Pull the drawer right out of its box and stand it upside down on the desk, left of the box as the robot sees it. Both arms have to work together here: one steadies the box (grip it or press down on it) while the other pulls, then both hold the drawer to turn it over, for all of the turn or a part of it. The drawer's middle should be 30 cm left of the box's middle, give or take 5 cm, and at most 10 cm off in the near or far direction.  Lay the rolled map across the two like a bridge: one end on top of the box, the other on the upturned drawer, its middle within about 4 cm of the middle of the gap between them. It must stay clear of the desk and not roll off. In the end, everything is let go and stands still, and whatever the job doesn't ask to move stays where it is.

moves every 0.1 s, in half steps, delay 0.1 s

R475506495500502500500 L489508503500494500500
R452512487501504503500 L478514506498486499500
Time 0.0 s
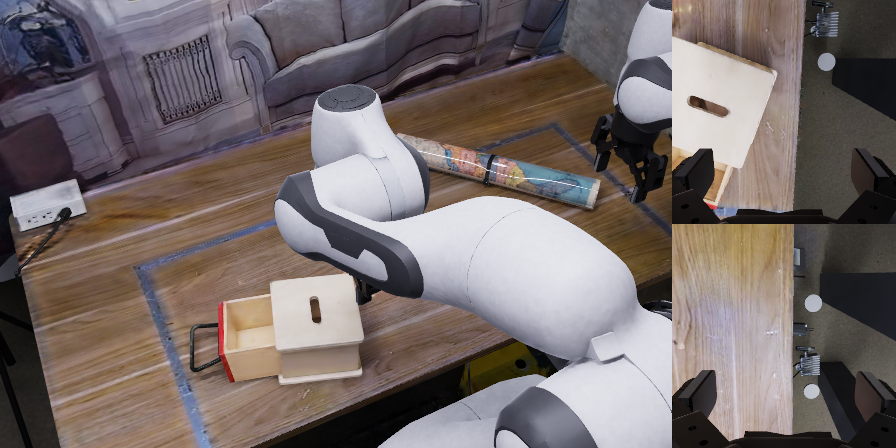C546 R618723488501600495541495409085e667633385 L504721434502600501547500412085e556634328

R423518480500506504488 L466524510498478499495
R406526474498508503488 L456532511498472496495
R398532472498508503491 L452536513496470495500
R424530478496508502500 L462530512496476495500
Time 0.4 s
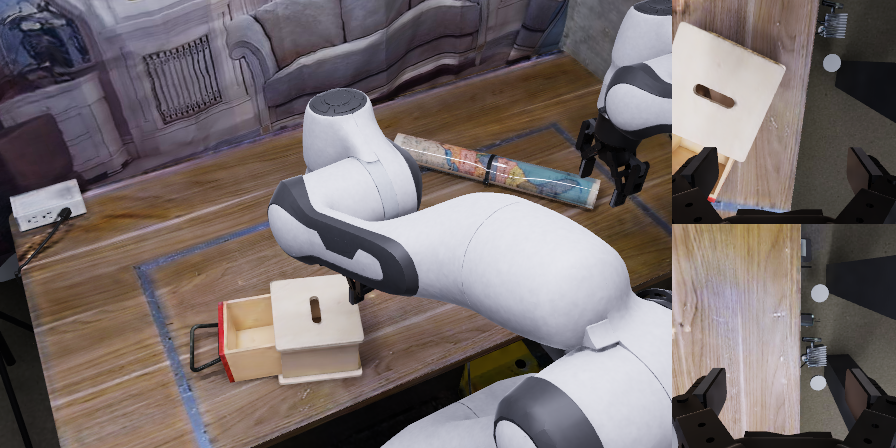C546 R609724486499600496540497408073e667633386 L500723435502600502555501416080e556633331

R426530479496508502493 L463528515496476495500
R421530481495510504493 L462528517496474495500
R408530478497510505500 L456530518498472496500
R425524481496508502500 L464524513498478496500
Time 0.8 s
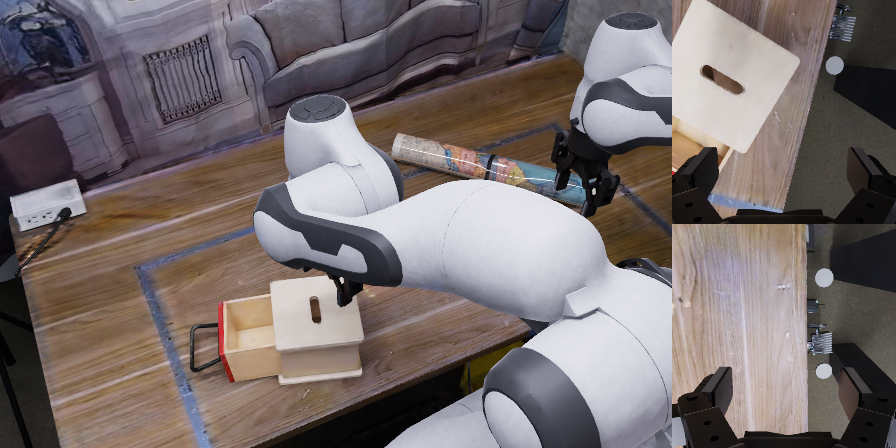C546 R598727483497600496538498407066e665631389 L495727436502600501564499423080e553631337

R421524481496508502492 L463526515496476495494
R415524482495510504492 L461528514496474495494
R405526480495510504495 L456530518496470495500
R423522484496508502500 L466526514498476496500
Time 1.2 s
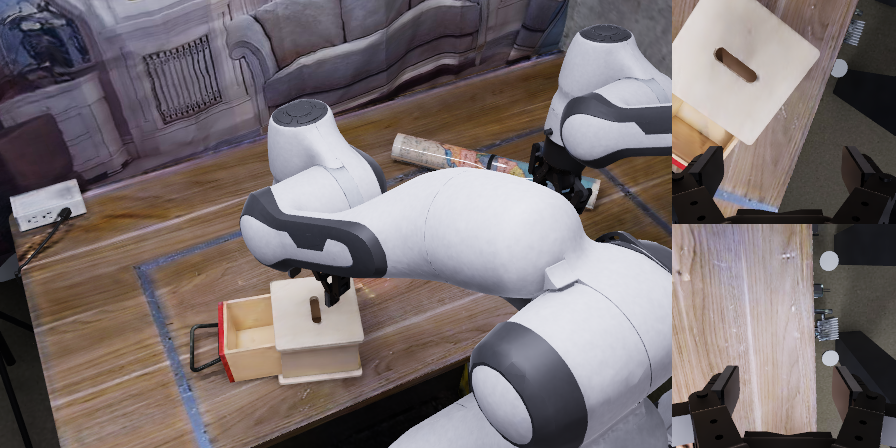C546 R587730480495600496535499407058e662630393 L490730438503600500571498430074e551629342

R420524482495508501493 L465528516499476495500
R414526481495510504493 L462530517499474495500
R402528477495510504493 L456532518499470495500
R421524481495508504500 L466526514499476495500
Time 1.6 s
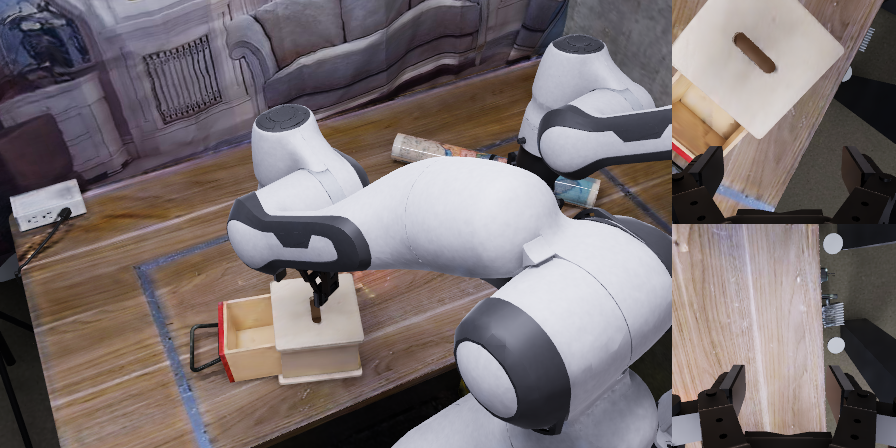C546 R576732477493600497533499406050e658628398 L485733439503600500578498438074e548627348

R417526479493508503492 L465528516497476493494
R414526481493510503492 L464530518497474493494
R403528479495510504493 L458532519497470493500
R420524482493508503500 L466528517499476495500
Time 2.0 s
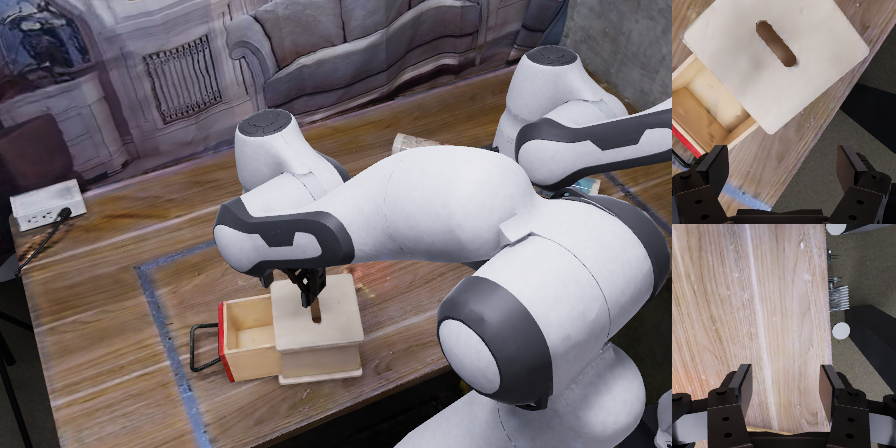C546 R565735475491600497531500405042e654627403 L480736440504600500585496447068e544626353

R416526478493508503492 L464530518499476495500
R413528478493510503492 L461532519499474495500
R400530476495510504495 L456534518499470495500
R419526480495508504500 L465528516499476495500
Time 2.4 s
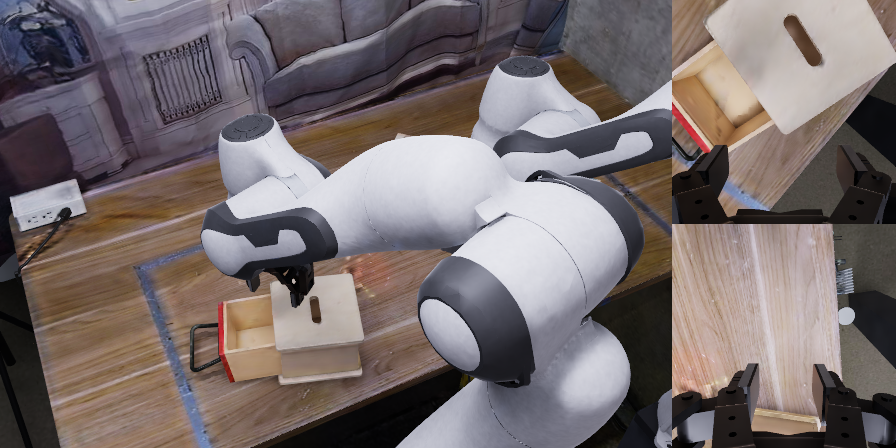C546 R554737472489599497528500404034e648626409 L475739442505600500590495456068e540626358

R416528480495508504493 L465530516499474495493
R414528481496510502493 L462532517499472495493
R405530480496510502495 L458534519499470495500
R421526483497508501500 L465530516498476496500
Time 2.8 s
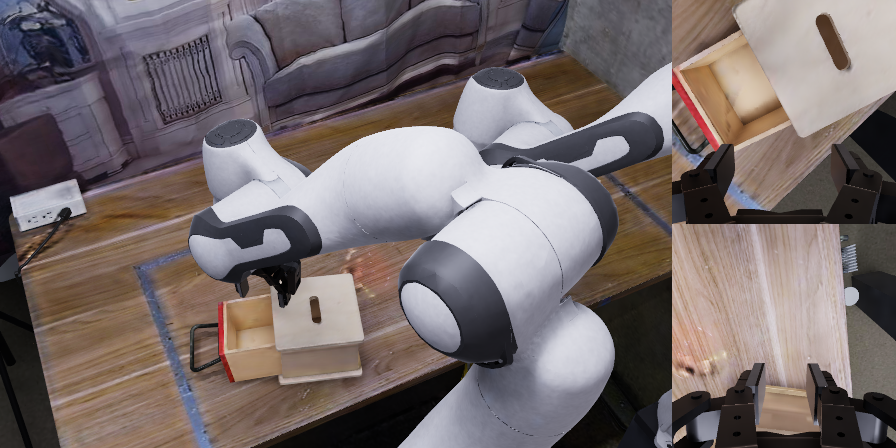C546 R543740469486599496525500403027e642626414 L470742444506600500594494467061e536626363

R419530484497506501493 L462532517498476496500
R415530486497506501493 L461532519499474495500
R405532483497508501495 L456534518499470495500
R422528486497506501500 L463530515499476495500
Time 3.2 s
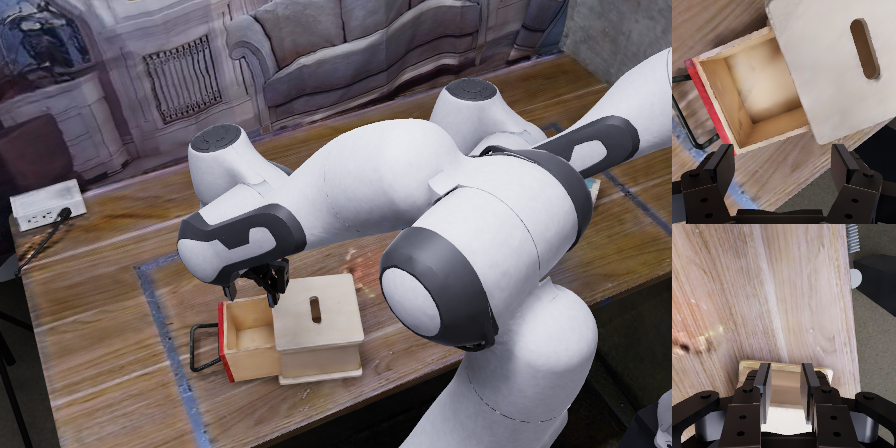C546 R532742466484599496522500403020e636628421 L465746445507600500597493477061e532627368

R417532483497506501492 L462532517499476495494
R411532484499508502492 L461534519499474495494
R402534481499508502493 L455536520499470495500
R419530484499506502500 L465530516498476496500
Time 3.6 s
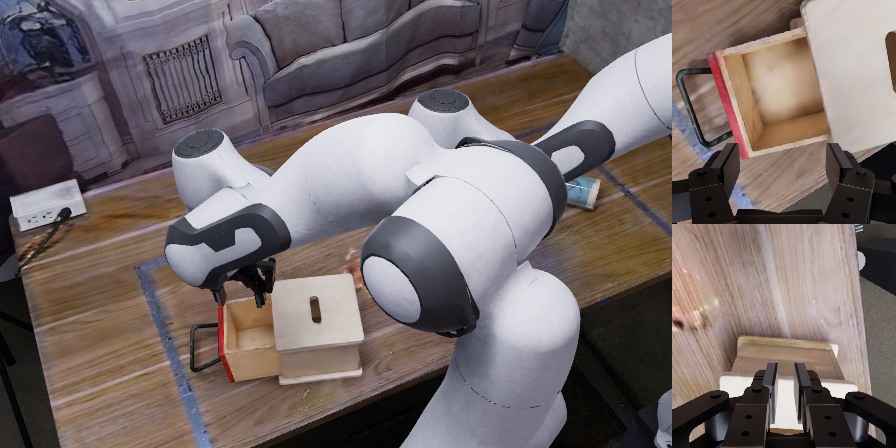C546 R521745463483598496520500402012e630630427 L460749447508600501599492488055e528628372

R417530483497506501493 L462532517498476496500
R419530487497508501493 L465532516498476496500
R419528487499508502495 L465530516499476495500
R426528488499506502500 L466530514499478495500
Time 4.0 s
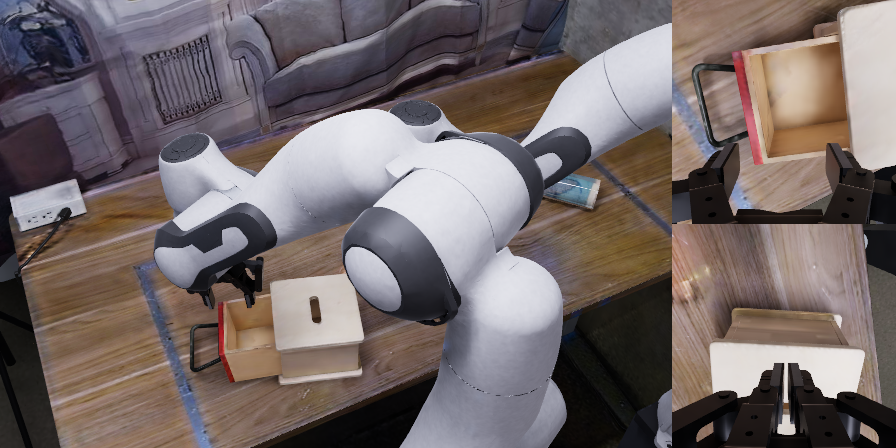C546 R511747460481598496517499402004e623633432 L455752448509600501600491498055e524629376

R438526491 L471526513500480496500
R449524495499506502500 L474524512499484497495
R456522499500506500490 L479520511499486497495
R462520501 L482518510499486497500
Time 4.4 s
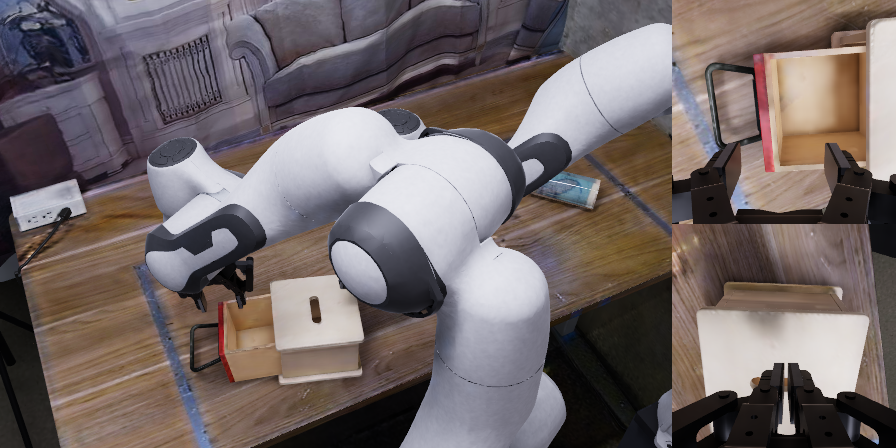C546 R503749458480598496516499401004e618636436 L451754449509600501599491505051e521630380

R465518500 L485516510499488497500
R468516499 L486516508499488497500
R469516498500504500500 L484516507499488497500
R472516497 L484518507500488496500
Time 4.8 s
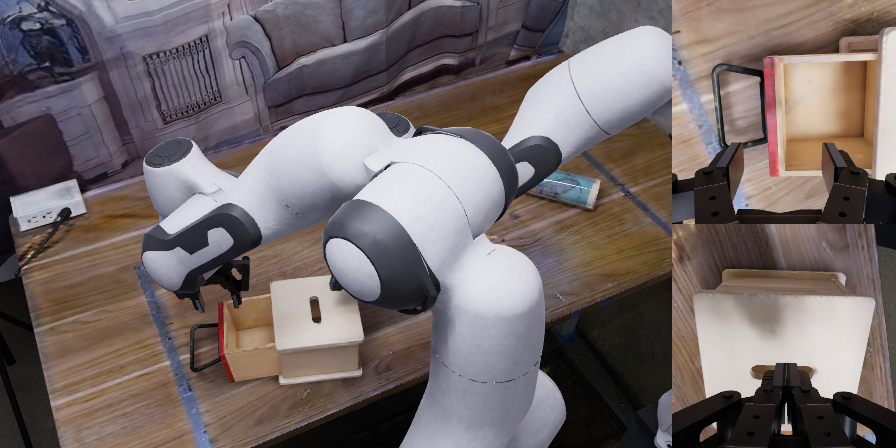C546 R499750458479598496515499401001e615638437 L450755450509600501599491509050e520631381

R475516499 L487516506500490496500
R481516500 L490514506499492497500
R485514502 L492512505499494497500
R489514503 L495510504501494498500
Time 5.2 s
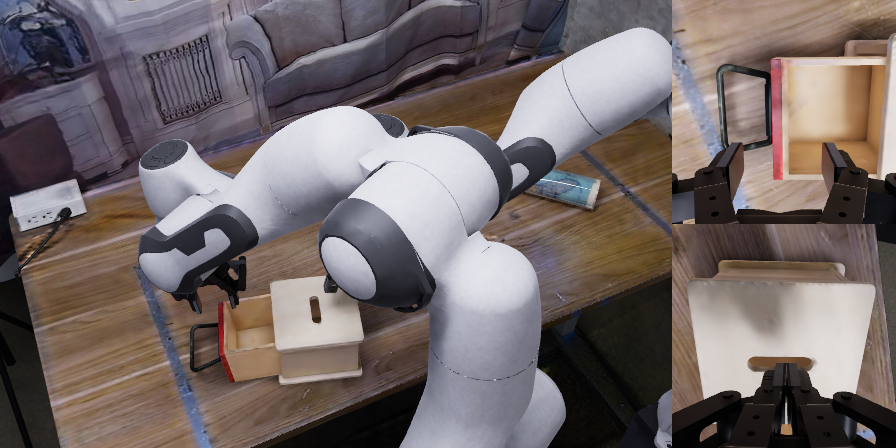C546 R497751457479598495514498401001e614639438 L449756451510599501599490511050e519632382

R491512504 L495510504
R491512504 L495510504
R491512504 L496510502
R492512502 L496510502
R492512502 L496510502
R492512502 L496510502
R492512502 L496510502
R492512502 L496510502
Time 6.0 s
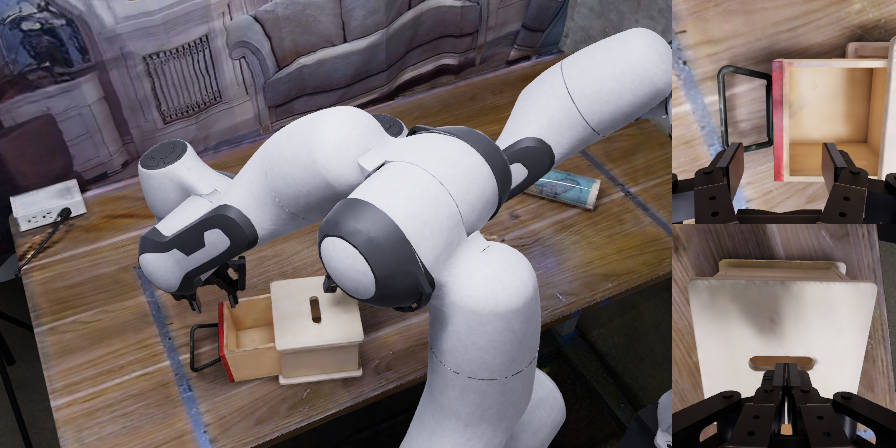C546 R497751457479598495514498401001e614639438 L449756451510599502599490512050e518632382

R492512502 L496508502
R493508500 L498504503
R496504500 L499502502
hold
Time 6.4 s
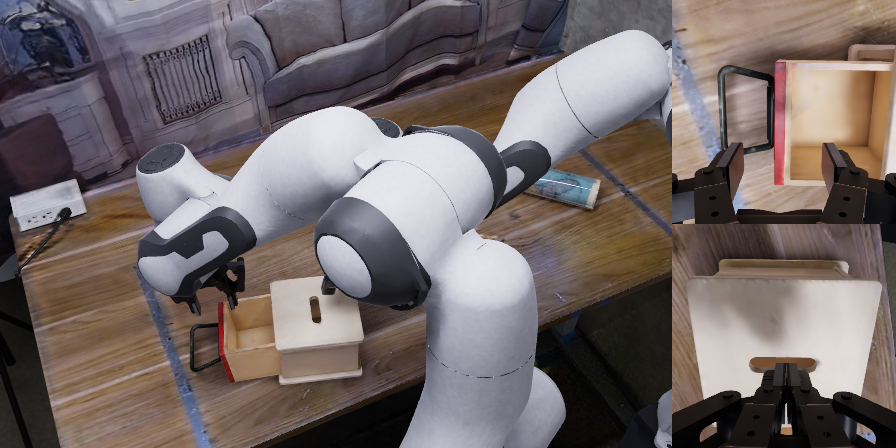C546 R496753457480598496513499401001e612640438 L448758451511599502598489514050e518632383

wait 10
R502516501 L502520501
R502532501 L503542502
R502546501 L508572502500502500500
R503550499500502500499 L511592502
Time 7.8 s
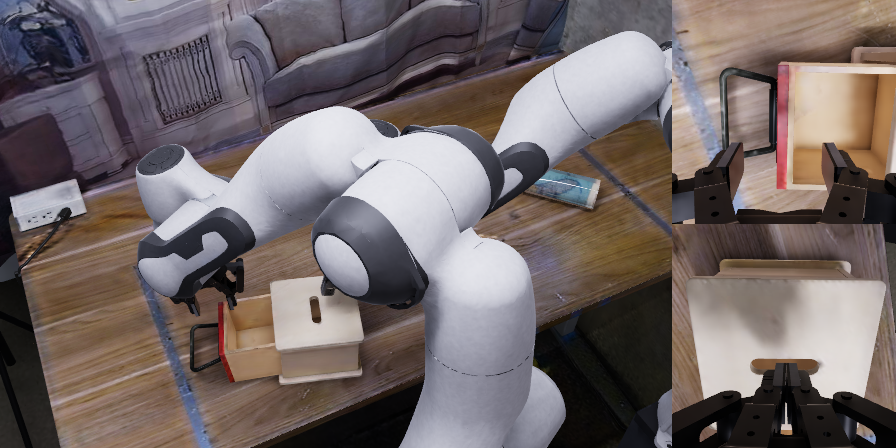C546 R496754458480598496513499401001e611641439 L448759451510599502598490515050e517633384

R501542498 L513584501
R502532497 L515576502499506497500
R502522497 L514564504501506498500
R503516499 L511554504501508498500
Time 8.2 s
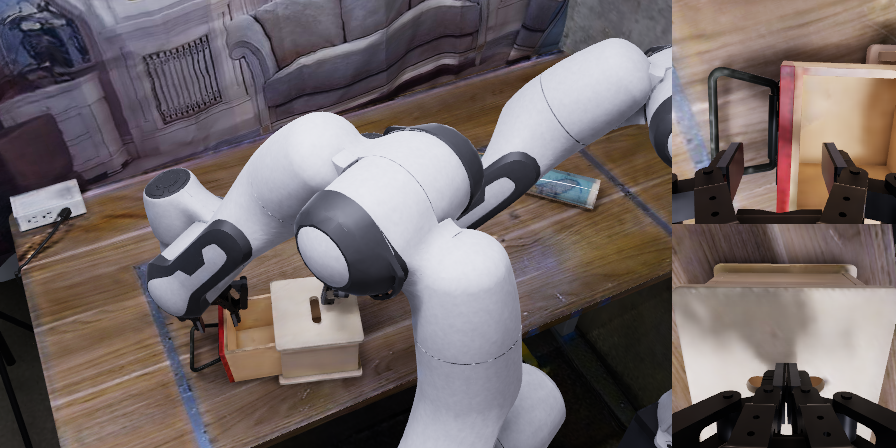C546 R496760458481598496512499401001e609643440 L448771451511599501598489516050e513636389

R503510499 L510538503502508501500
R503510499 L511530502502506501500
R503512499 L511526502502506501500
R504514498 L511518502501506498500
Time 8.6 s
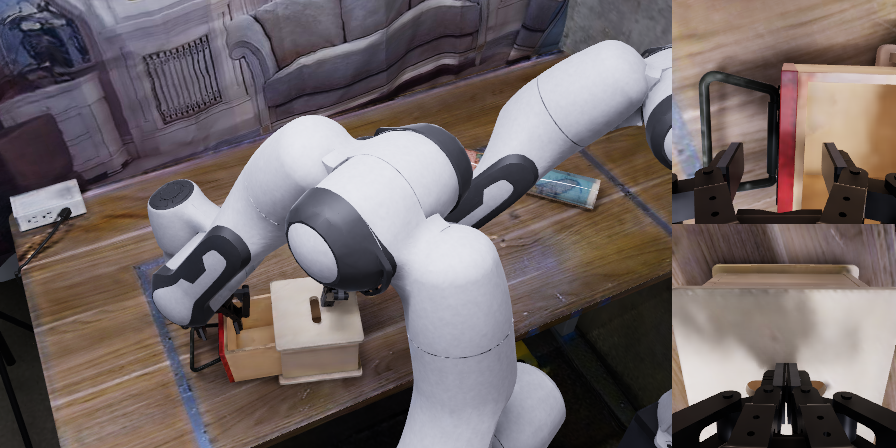C546 R495761458481598496512499401001e608643441 L449776451510599501598490516050e510638391

R504514498 L511514502501506498500
R505516499 L511510502501506498500
R505514499 L508508502503506499500
R505516499 L508508502503506499500
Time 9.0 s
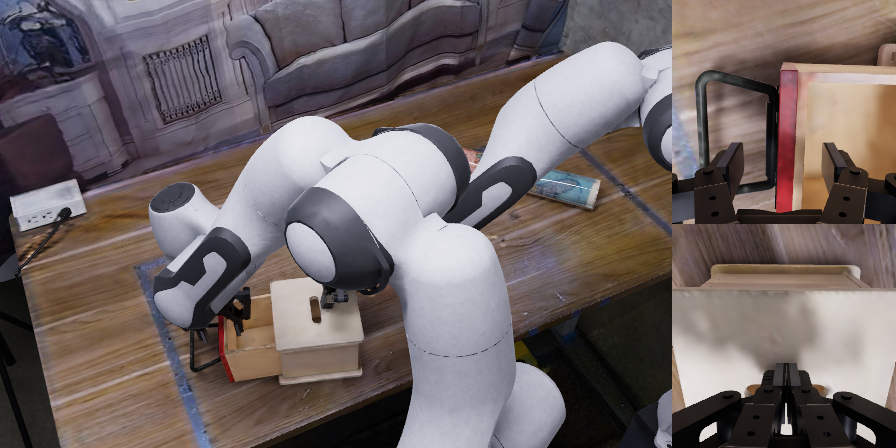C546 R495763458480598496512499401001e608644441 L449777451511599501598489516050e510638392

R507516497 L508508502503508499500
R508516498 L509508501500508500460
R509520496 L509508501500506500460
R509522496 L509508501500506500460
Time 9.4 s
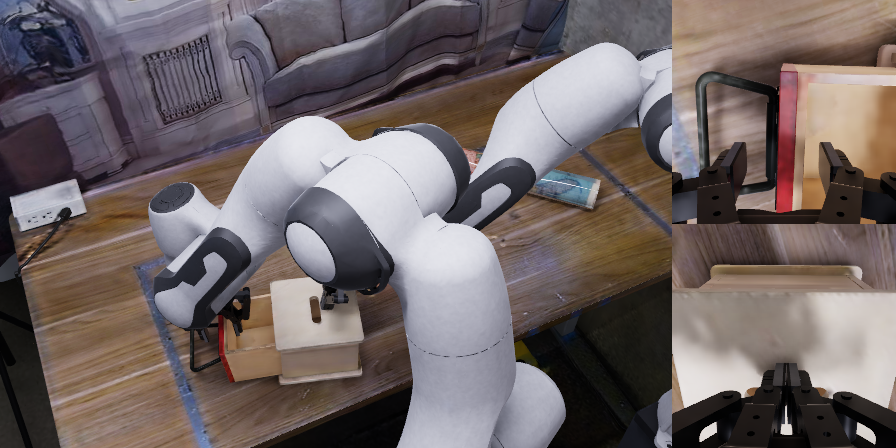C546 R495763458480598497512499401001e607644441 L449777451511599501598489516041e510638392

R509526496 L509508501500506500463
R512526496 L509508501500506500472
R512526496 L509508501500506500481
R512526496 L509508501500506500485
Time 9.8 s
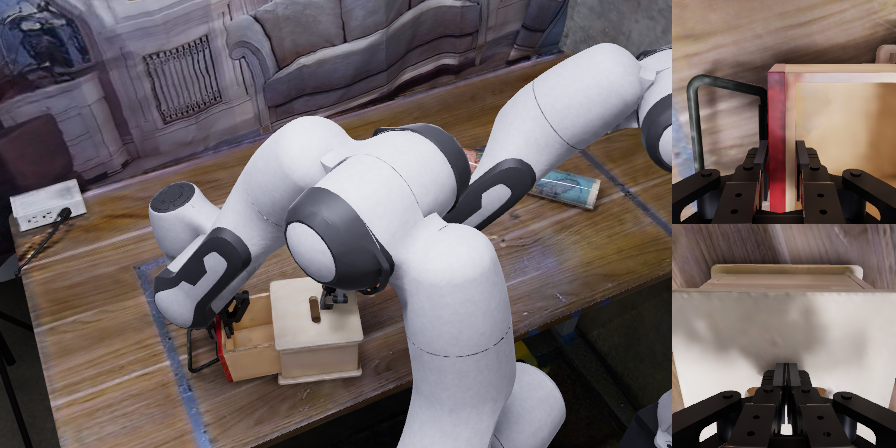C546 R495763458480598497512499401001e607644441 L449777452511599501598489515015e510638392

R512526496 L507508500500506500485
R512526496 L507508500500506500485
R512526496 L507508500
R512526496 L507508500
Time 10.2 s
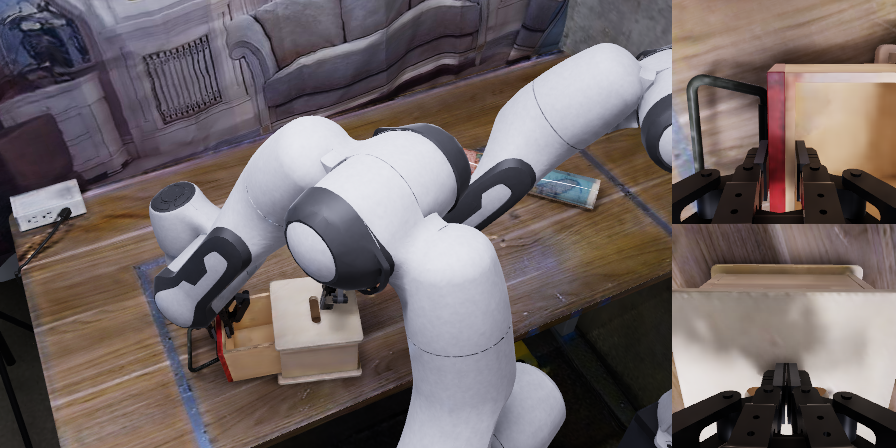C546 R495763458480598497512499401001e607644441 L449777452511599501598489515015e510638392

R512526496 L508508498
R512526496 L507508497
R512526496 L507508497
R512526496 L507508497
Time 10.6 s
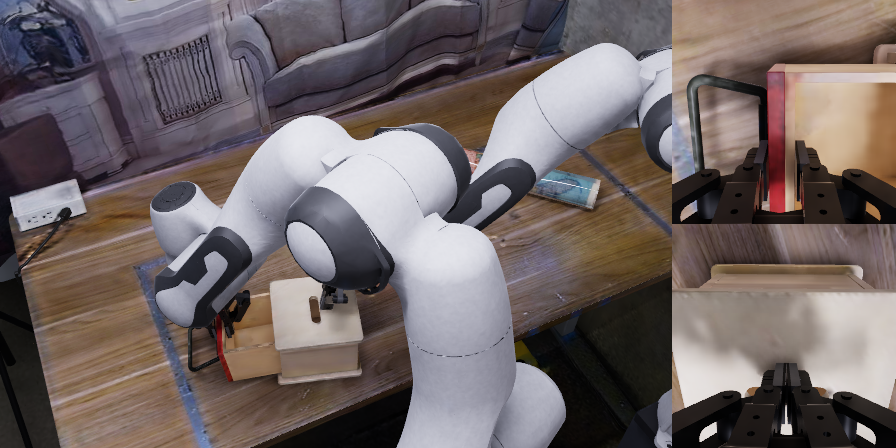C546 R495763458480598497512499401001e607644441 L449777452510599501599489513015e510638392

R512526496 L500504496501502503490
R512526496 L496498495499502506490
R512526496 L481488493499502513490
R512526496 L467480492498502520490
R512526496 L443480487497500517490
R512526496 L425482481497496512490
R512526496 L411482477497496510490
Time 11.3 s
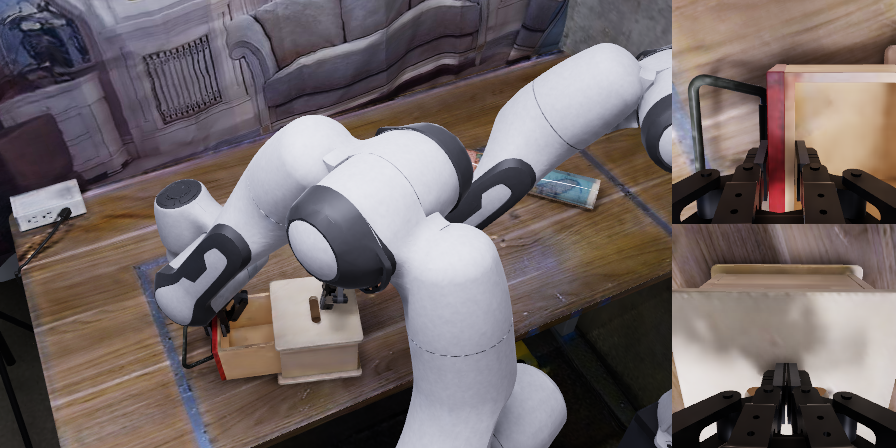C546 R495763458480598497512499401001e607644441 L446777452505600501599495511015e510638392

R512526496 L404484482497496505490
R516494496496500507499 L411452489497494498490
R521460496493500512499 L422424493497492489490
R537422504486500524499 L444386497497488482490
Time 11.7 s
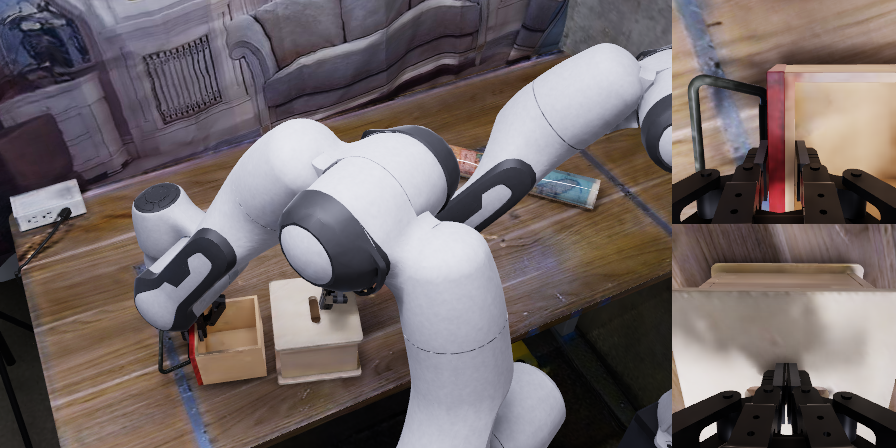C546 R495763458479598497512499401001e608643441 L436775449504600501599496514015e508639392

R553388513481500533499 L461358500498486476490
R571392526481498535514 L478350501501484475490
R582416535486498536505 L488352500501484475490
R582446530489496531500 L495368497502484478490
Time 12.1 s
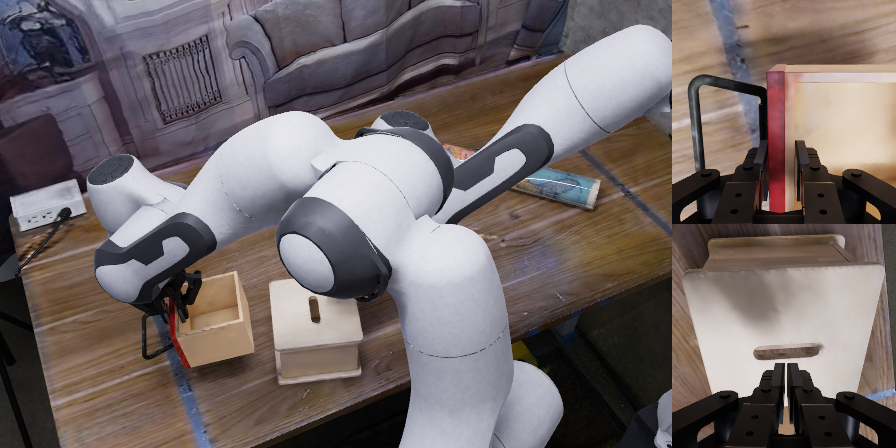C546 R496749460463592486511489401007e617638441 L431761450514599500597486519015e507639390

R581466528489496531500 L505376496500482477490
R575472526489496533500 L509378496499480474490
R568474527491498530500 L511386497498480476490
R570472530490498532509 L519382500498478473490
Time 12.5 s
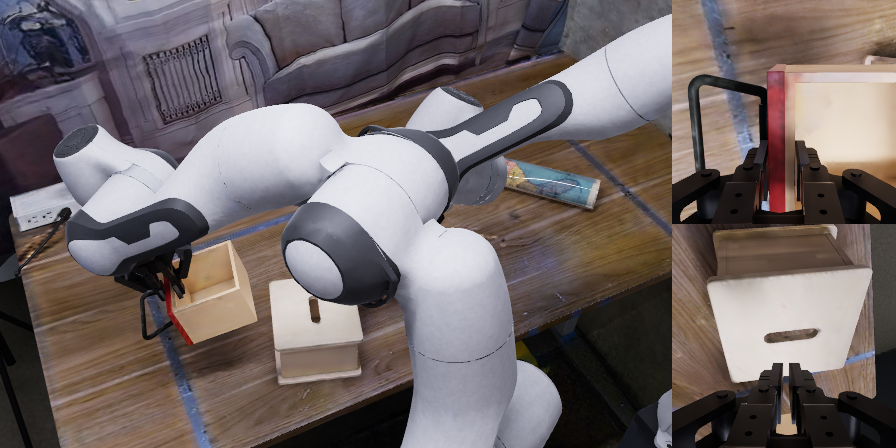C546 R504742465448582478513482402006e627633438 L432746450525597502594476524015e508637387

R571466529488498532509 L530380501497474470490
R566468523490496529506 L531392500498476473490
R568466527489498533500 L541396501497476470490
R570462528487498537500 L552398503496474467490
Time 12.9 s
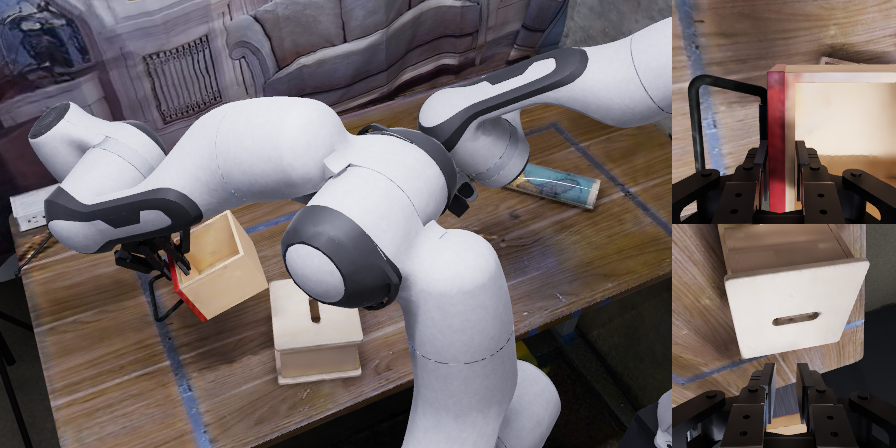C546 R511736471435571471516476404015e632630434 L437734452537593504587464532015e508637386

R560470520490498532500 L545412499496476472490
R565468527489500533508 L553414501497476470490
R564464529487502537508 L563414503498474468490
R555470521490502532505 L554424500498478473490
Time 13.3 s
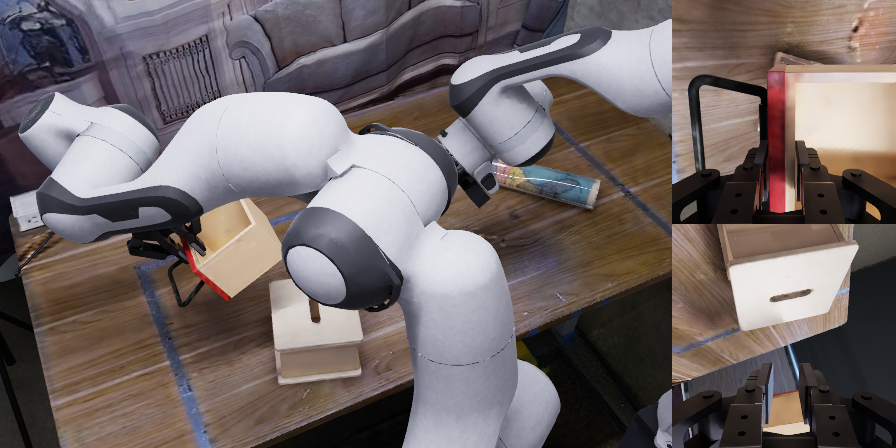C546 R518731476425556465521470407020e635629431 L445726454550587507578452540015e508637386

R553470525491502534500 L561422499496478472490
R549466523488502539500 L570418500496476467490
R540470515491502534500 L561424499496478472490
R533472515489504538506 L567422498497478470490
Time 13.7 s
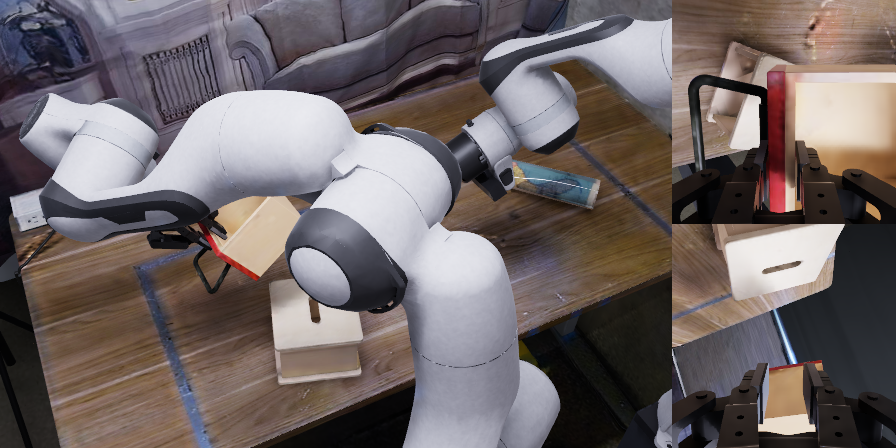C546 R524725480418541461526465410023e638629431 L453720457560579512567442546015e509636385

R523470512485506540506 L575420498496476467490
R515478506488504535500 L569428494496478472490
R504480505486506538500 L574426493497478470490
R493480500484506542500 L582422495496476467490
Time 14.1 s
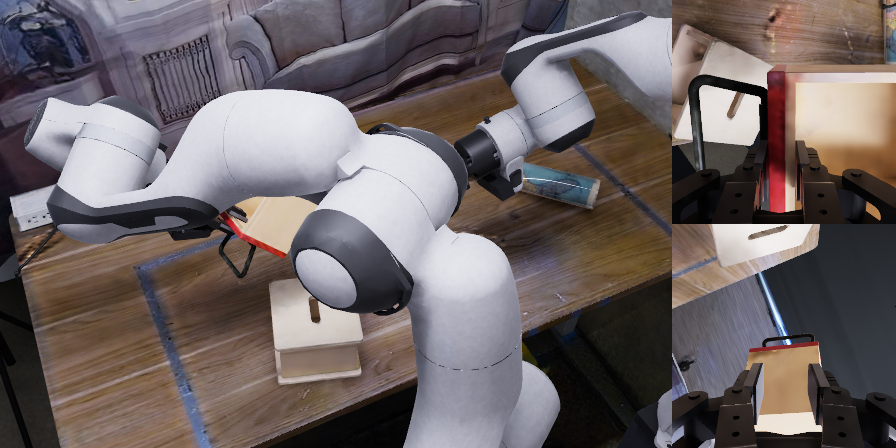C546 R527720482413525458531462413029e639629435 L462714459569570517554434552015e511635383

R491484499487506537500 L571428494496480472490
R481486496485506540500 L579424493495478469490
R472484493483508544500 L584420496494478466490
R473486495486508538500 L576428494496480472490
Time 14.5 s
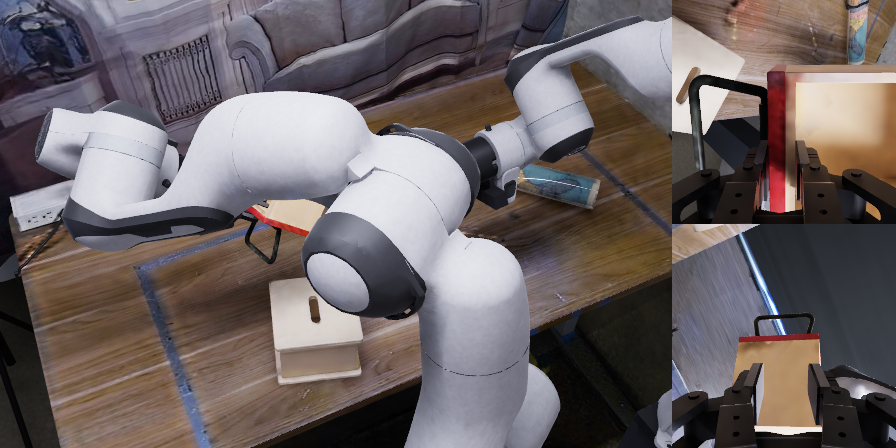C546 R525717480410507457537460416029e639631441 L471709461576561524540428556015e514633381

R465486493485508540500 L580426494497480470490
R458482492485508545500 L584422496496478467490
R459480494488508539500 L576428494497482470490
R460482497487510537500 L574430493496484472490
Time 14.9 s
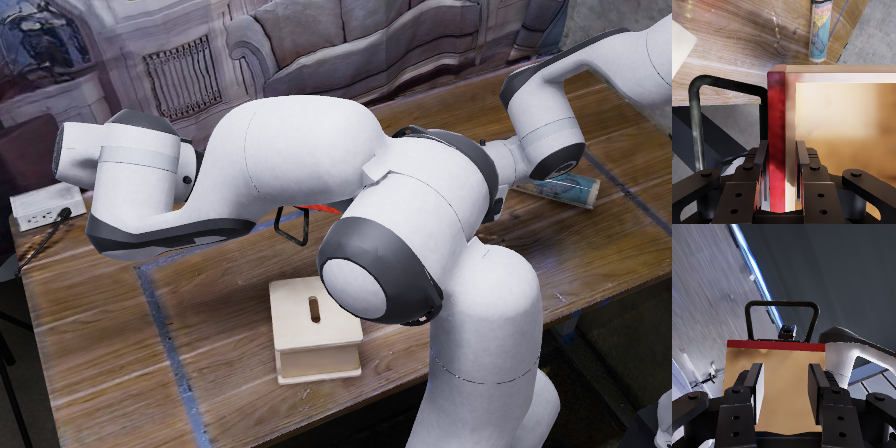C546 R521715477410488457544458420029e639635450 L480703464581550531524423560015e517631377

R462484501488510535500 L568432492497484475490
R466482503489510533500 L563434491497486475490
R469484505491510530500 L559438491496488479490
R474486508492512525500 L548444489497490482490
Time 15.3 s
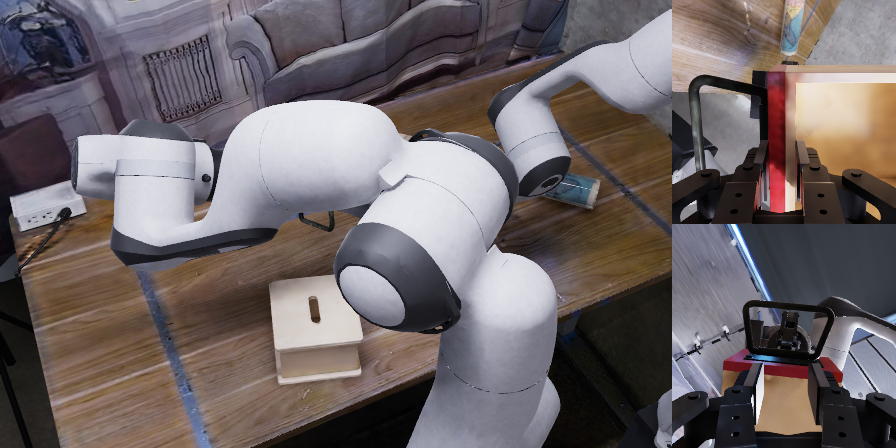C546 R517714475413473458549459423029e638639458 L488698465584541536512422561015e521629374

R478488510494512522500 L544448489496492484490
R480488509496512519500 L537450489497492486490
R481488508496512519500 L534452490497494486490
R481486508497512517500 L534452490498494487490
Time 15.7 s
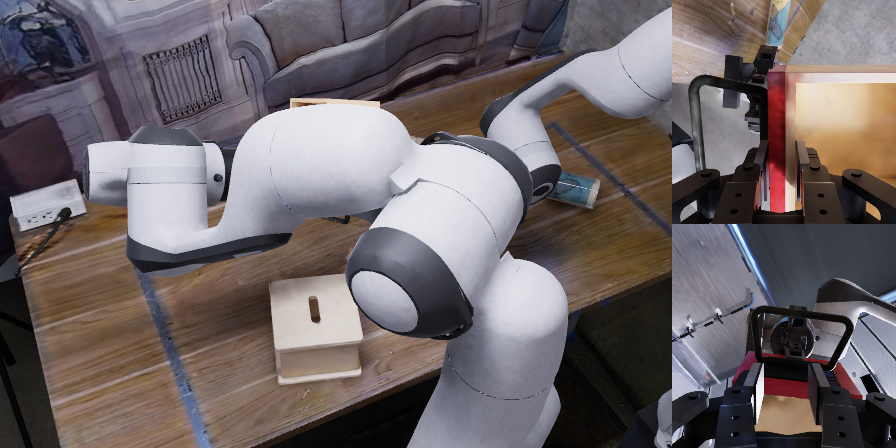C546 R515713474415465460552459425029e637643463 L492696465585536539505422562015e524628372

R483486506497512517500 L533452492498494487490
R484488507497512517500 L533454492497494489490
R488488509499512513500 L527456490496496491490
R488490512500512512500 L522460490497496493490
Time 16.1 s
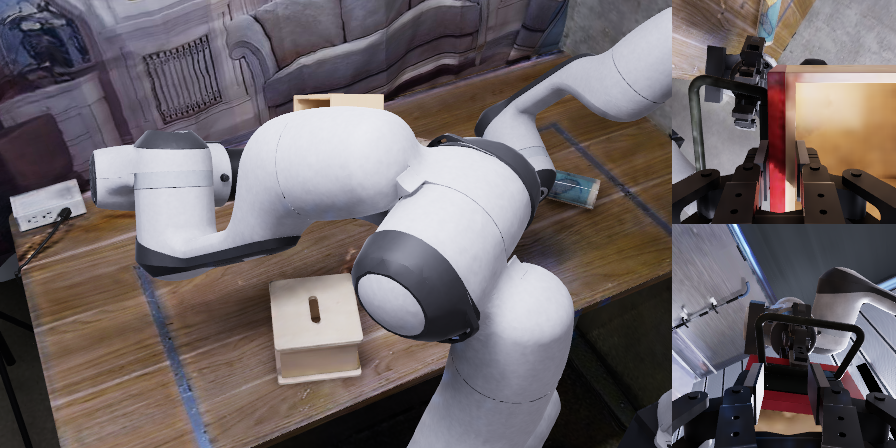C546 R513712473417461461553459426029e636645466 L494694466585533541501421562015e525628371

R492490514501512510500 L518462490499498495490
R493490512502512508500 L515464490
R494490510502510508500 L515464490
R494490510502510508500 L515464490
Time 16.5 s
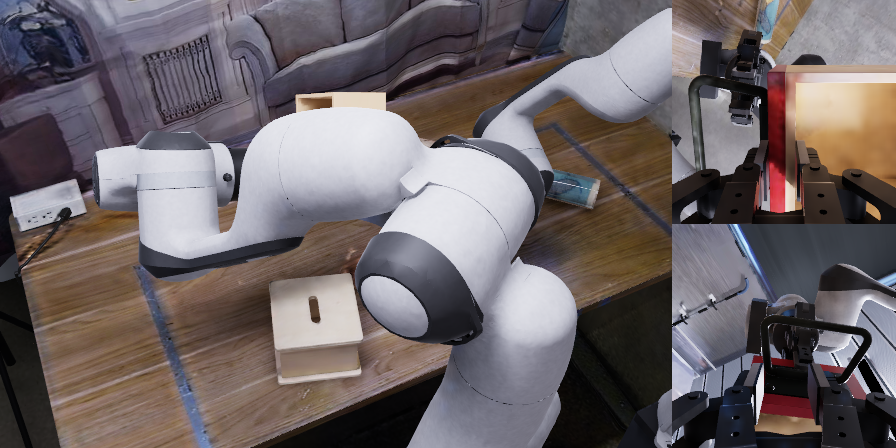C546 R513712474417460462554459426029e636646467 L495694466585532541500422562015e526628370

R494490510502510508500 L513464489
R494492510502510508500 L513464489
R495492509502510508500 L513464489
R495492509502510508500 L513464489
R495492509502510508500 L513464489
R495492509502510508500 L513468489
R495492509502510508500 L511476490
R496494507503510507500 L506486494
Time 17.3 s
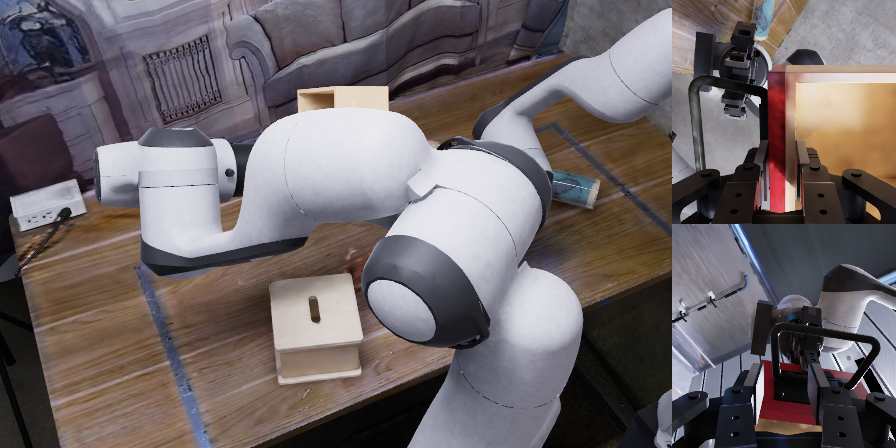C546 R513712474417459462554460426029e636646467 L496691465585532542499422562015e527627369

R497496505502508504500 L502494497
R500498504
hold
hold
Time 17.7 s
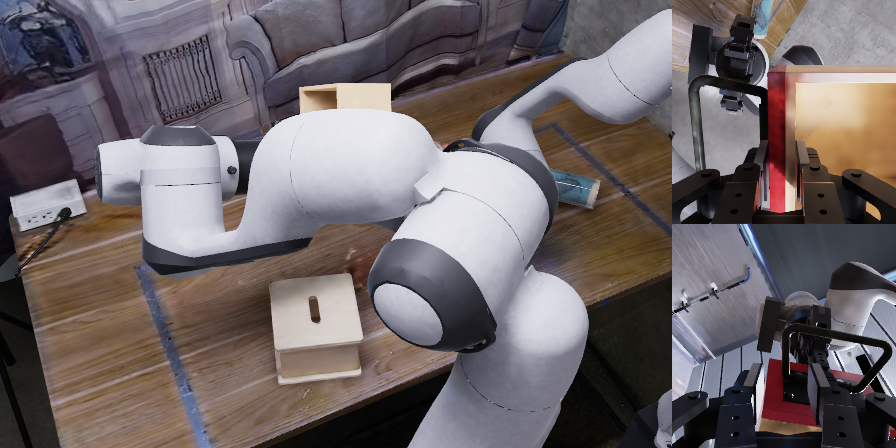C546 R512712475417457464552462424029e636647468 L497689465585532542499422562015e528627368

hold
hold
hold
L496502500
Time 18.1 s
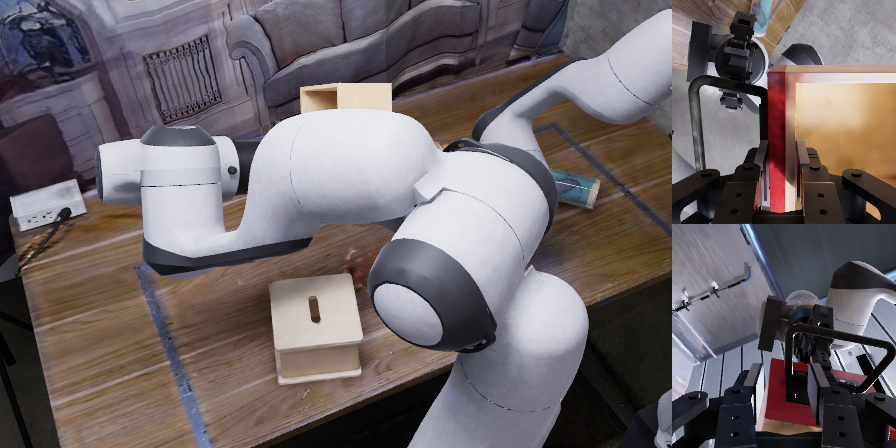C546 R512711475417457465552462423029e636647468 L497689465585531542498422562015e528627368

L496502500
L496502500
R488490493 L496502500
R474480485 L496502500
R453466474 L496502500
R434458465 L496502500
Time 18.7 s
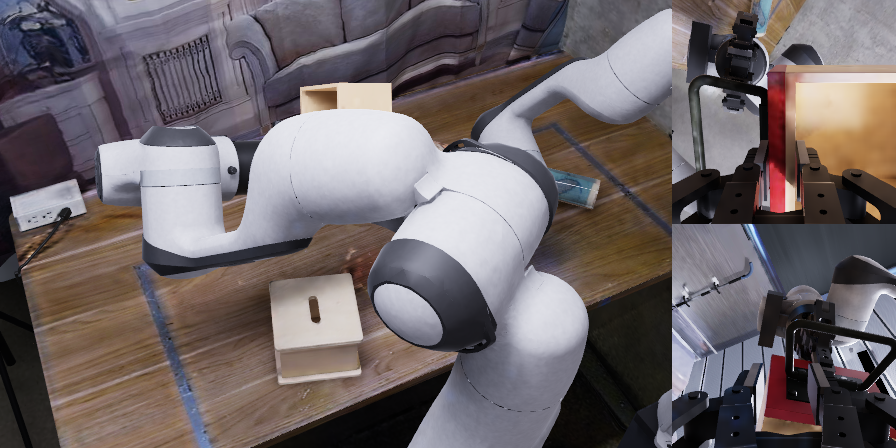C546 R510709474417455466552462423029e635646467 L497689465585531542498422562015e528627368

R435462468
R444470473505498496500
R457480482505498496500
R468488490503498495500
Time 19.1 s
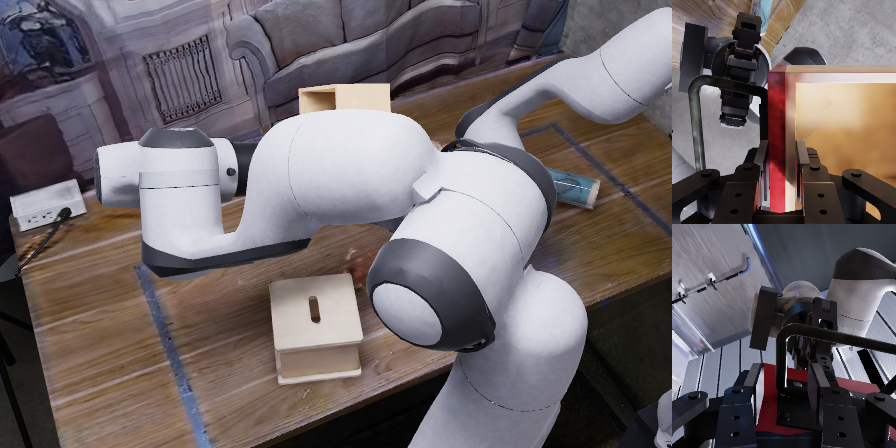C546 R502704470418454466552463423029e633645465 L497690464585531542497422563015e528627368

R475494495
R477496496
R474494494
R473492491
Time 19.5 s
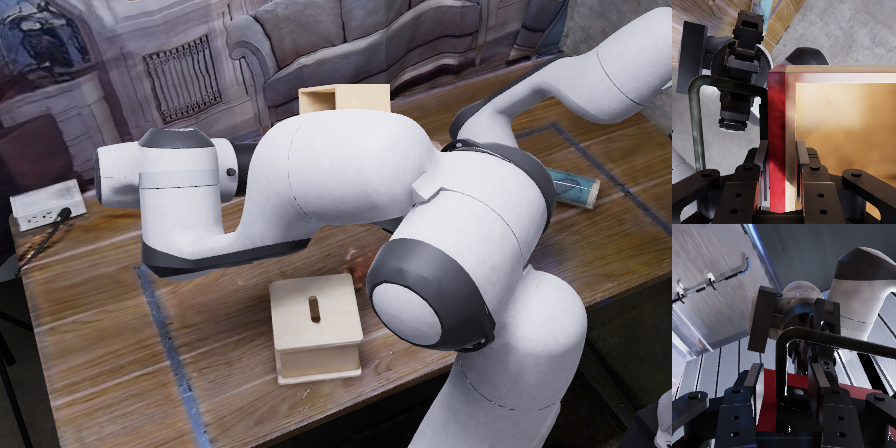C546 R500702469417455466552463423029e632645465 L497690464585531542497422563015e528627368

R473492491
R479496492501498494471
R484498495501498494471
R488500497500498496475
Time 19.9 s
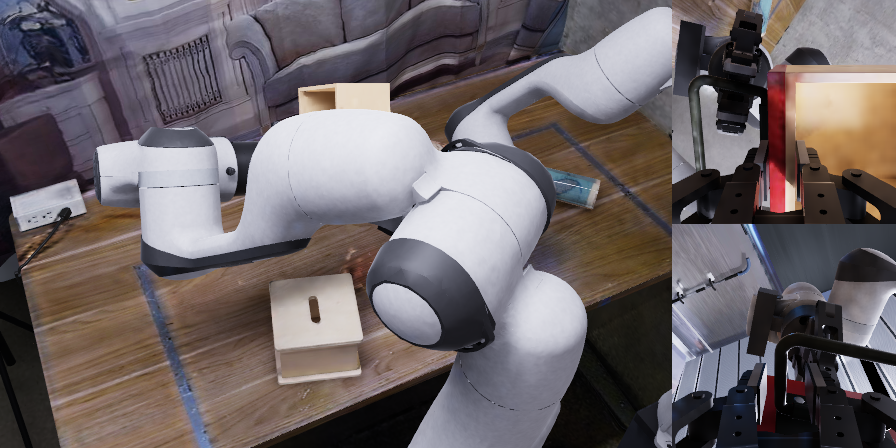C546 R498701468417455466552463423021e631645464 L497689465585531542498422563015e528627368

R489500498500498496484
R491500495502496497492 L498504503
R491500495502496497492 L499504502
R491500495502496497492 L499504502
R491500495 L499504502
R491500495 L499504502
R491500495 L499504502
R491500495 L501504503
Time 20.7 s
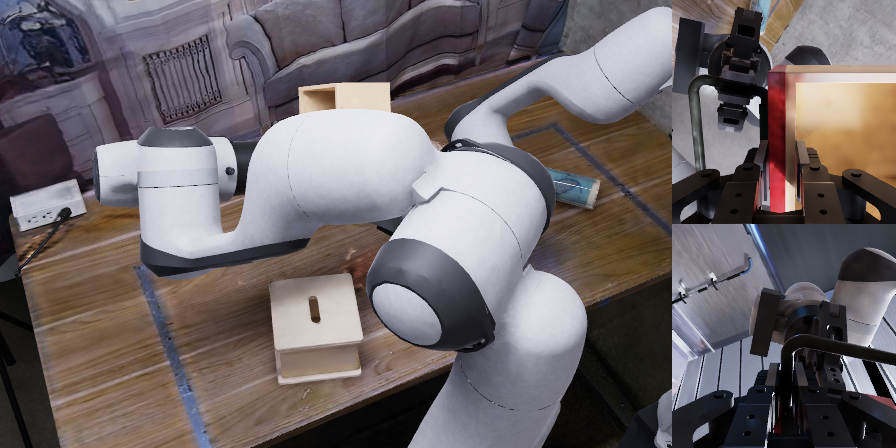C546 R497701469417455467551463422008e631645464 L497689464586531542498422562015e528627368

R494500494 L501504503
R496500495 L503504502
R497500493 L505504503
R499500495 L506504501
